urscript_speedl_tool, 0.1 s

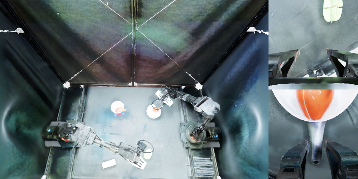R 249 1203 478, -10 99 -9, -71 -1 70, 24. L 24 1154 32, 7 100 -6, 84 -10 -54, 63. Camera 1235, 2 89 45, 100 -2 0

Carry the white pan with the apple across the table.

speedl(in_tool([0.000, 0.001, 0.019, 0.00, 0.00, 0.00]), a=5) # right
rq_move(255) # right
speedl(in_tool([-0.001, 0.007, 0.011, -0.04, 0.01, -0.04]), a=5) # left
rq_move(2) # left
